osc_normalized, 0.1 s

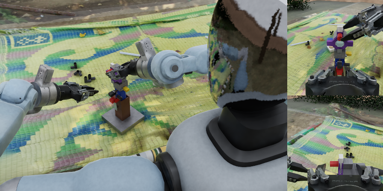R 562 111 295, 79 36 -50, 42 -91 1, 74. L 531 199 244, 44 -76 -49, -87 -49 -3, 22. Camera -243 272 883, 71 -24 -66, -32 -95 0

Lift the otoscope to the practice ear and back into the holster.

[-0.045, -0.034, 0.011, 0.021, -0.040, 0.009, -0.45, 0.000, 0.000, 0.000, 0.000, 0.000, 0.000, 0.58]
